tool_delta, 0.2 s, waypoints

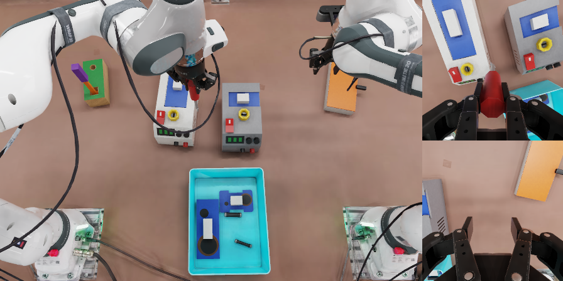R 329 778 481, 2 100 1, 100 -2 -1, 54. L -60 738 405, 1 100 2, 95 0 -31, 27. Camera 1054, -1 95 32, 100 1 0

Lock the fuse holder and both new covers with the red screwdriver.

R481525495503498499501 L510531486500498474474
